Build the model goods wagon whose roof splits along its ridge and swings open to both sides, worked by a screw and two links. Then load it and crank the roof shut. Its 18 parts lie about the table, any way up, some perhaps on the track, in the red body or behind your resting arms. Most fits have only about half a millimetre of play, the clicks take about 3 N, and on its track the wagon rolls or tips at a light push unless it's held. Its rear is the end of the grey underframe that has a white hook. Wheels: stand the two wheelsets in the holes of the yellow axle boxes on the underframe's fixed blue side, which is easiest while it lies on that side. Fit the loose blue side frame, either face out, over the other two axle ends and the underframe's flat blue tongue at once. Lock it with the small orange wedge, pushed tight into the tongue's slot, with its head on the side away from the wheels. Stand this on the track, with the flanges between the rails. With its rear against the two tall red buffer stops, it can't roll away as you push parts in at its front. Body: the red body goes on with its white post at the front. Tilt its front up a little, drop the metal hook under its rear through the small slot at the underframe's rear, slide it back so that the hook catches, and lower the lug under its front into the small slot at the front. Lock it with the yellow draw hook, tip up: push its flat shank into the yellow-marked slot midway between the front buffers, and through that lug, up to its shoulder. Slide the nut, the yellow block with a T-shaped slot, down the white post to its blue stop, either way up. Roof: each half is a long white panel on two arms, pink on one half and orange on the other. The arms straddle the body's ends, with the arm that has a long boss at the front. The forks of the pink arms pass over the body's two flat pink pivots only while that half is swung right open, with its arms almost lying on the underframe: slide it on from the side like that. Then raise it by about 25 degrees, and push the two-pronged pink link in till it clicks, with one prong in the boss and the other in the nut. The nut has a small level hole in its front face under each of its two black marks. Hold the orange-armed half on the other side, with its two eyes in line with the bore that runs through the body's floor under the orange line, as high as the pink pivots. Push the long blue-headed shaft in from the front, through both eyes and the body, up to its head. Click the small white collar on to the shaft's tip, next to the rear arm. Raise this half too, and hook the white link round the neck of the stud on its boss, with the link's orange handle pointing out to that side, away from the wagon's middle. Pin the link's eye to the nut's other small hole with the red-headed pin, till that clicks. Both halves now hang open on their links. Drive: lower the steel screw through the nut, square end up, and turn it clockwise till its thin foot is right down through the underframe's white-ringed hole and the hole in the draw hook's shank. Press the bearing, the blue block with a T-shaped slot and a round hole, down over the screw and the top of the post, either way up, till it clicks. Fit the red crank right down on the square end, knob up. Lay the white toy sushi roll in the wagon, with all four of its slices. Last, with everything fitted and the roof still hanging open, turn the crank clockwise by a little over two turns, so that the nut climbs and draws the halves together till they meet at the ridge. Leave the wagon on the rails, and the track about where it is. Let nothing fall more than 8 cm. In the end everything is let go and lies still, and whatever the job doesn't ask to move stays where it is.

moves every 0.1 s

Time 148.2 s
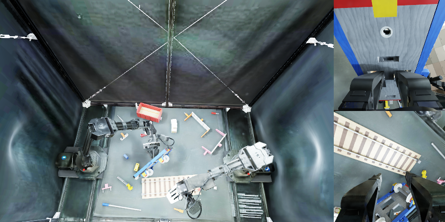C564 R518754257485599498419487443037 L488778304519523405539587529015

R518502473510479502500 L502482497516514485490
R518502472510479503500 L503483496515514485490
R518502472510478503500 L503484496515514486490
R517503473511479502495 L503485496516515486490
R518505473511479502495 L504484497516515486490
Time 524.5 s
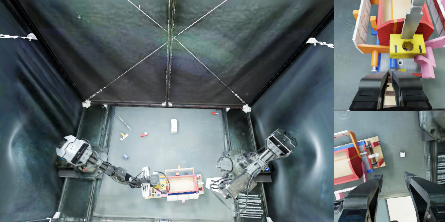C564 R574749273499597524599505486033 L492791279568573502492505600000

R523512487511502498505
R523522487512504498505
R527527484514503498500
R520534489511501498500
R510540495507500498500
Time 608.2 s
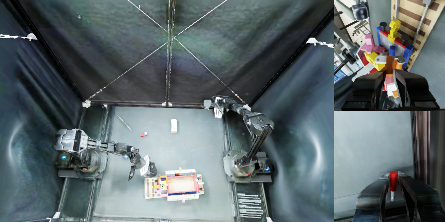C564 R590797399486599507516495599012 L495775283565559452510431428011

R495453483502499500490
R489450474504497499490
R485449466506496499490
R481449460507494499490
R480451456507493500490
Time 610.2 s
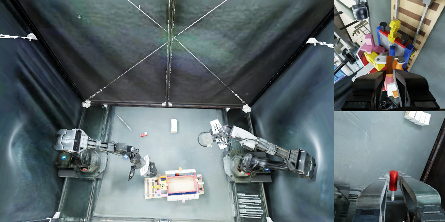C564 R562746334472593522467469589012 L495775283565559452510431428011

R481484478502491501490
R481484478502492501490
R479484476502492500490
R475483468502489500490
R480487476502491499490
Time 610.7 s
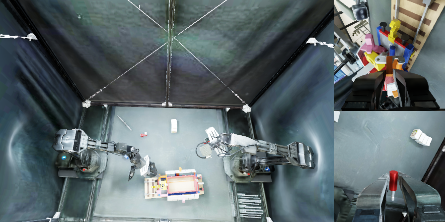C564 R556742322469593519455468583012 L495775283565559452510431428011

R479488477502493499490
R477488475502494499490
R473487468502491498490
R479489475501493499490
R478490476502495499490
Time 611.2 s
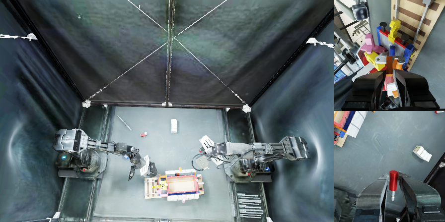C564 R548738309470594517443468576012 L495775283565559452510431428011

R475490474502496499490
R472490467503494498490
R478491475502496499490
R477491476503498500490
R474492474503499500490
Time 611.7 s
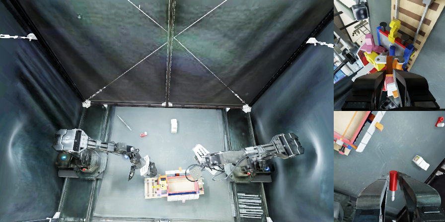C564 R539737297473595518438468572012 L495775283565559452510431428011

R470492467504498499490
R477493475503498499490
R476493477503500500490
R473495475503502501490
R469496469504502501490
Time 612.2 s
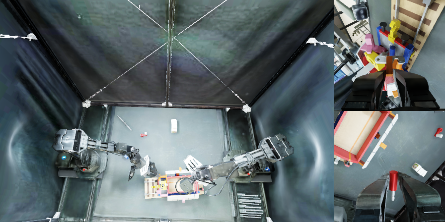C564 R529738285476595522436468569012 L495775283565559452510431428011

R476495476503500501490
R475497478504502502490
R471498477504505503490
R467500472505506503490
R475497478503504503490
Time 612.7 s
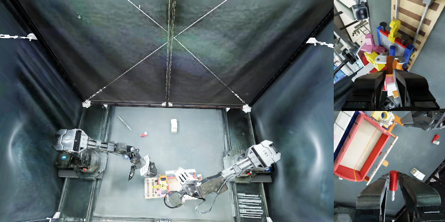C564 R518740274478593529438464570012 L495775283565559452510431428011

R474499480503505503490
R469502480504508504490
R466505477505509505490
R475501481504507505490
R474502485504508506490
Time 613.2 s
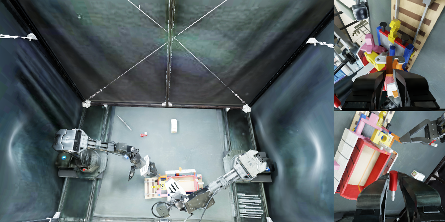C564 R507745265480591537447458573012 L495775283565559452510431428011

R469506487504511507490
R465510486504513508490
R475503490503509507490
R476505493503510508490
R471508495503513509490
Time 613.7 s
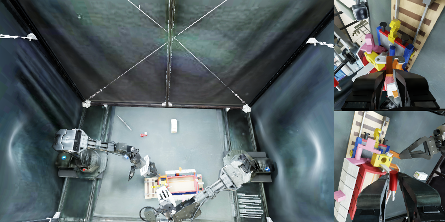C564 R497752261481588544459452578012 L495775283565559452510431428011

R471509496503513509490
R472512501503514510490
R471513506502516512490
R475510507502514511490
R480509513502510508490
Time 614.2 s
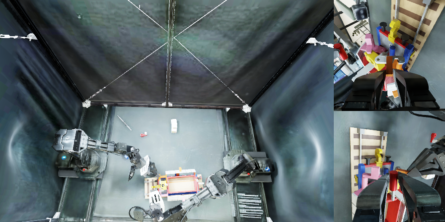C564 R486764260483583553481445581012 L495775283565559452510431428011

R483507517501508507490
R485505517501506506490
R489498512500504506490
R490493512499503506490
R490491513499502506490
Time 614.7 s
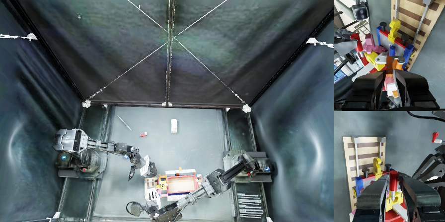C564 R482771264483582554486443581012 L495775283565559452510431428011

R492488511499502505490
R493487511499502505490
R494489510499502505490
R494490509499502505490
R494487510499502505490
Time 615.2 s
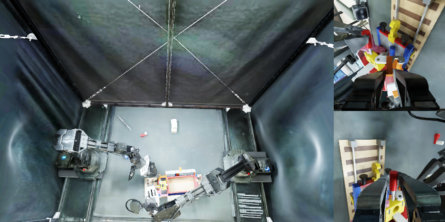C564 R481774267484582554486443581012 L495775283565559452510431428011

R494486509499502505490
R494484508499502505490
R495481506499502506490
R496483503499501505490
R496482501499501505490
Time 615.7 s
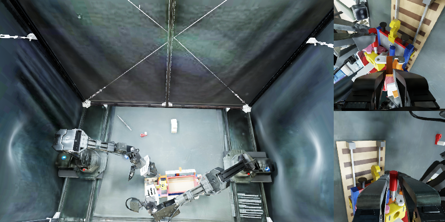C564 R480776268484582554486444581012 L495775283565559452510431428011

R496480502499501505490
R496480502500501505490
R496480502500501505490
R496480501499501505490
R496480502499501505490
R496481502499501505490
R496479502499501505490
R496479501499501505490
R496479502499501505490
R496479502500501505490
R496479501499501505490
R496479502500501505490
R496479502499501505490
R496479502499501505490
R500500500500500500490
R500500500
R499497501
R497492502
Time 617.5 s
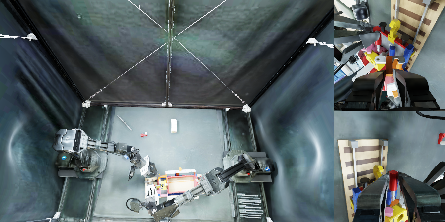C564 R481779268485583554485444581012 L495775283565559452510431428011

R497491502
R497490502
R497491503
R496486500500501505490
R495481501501501507490
R494478503502502509490
R493474502501502511490
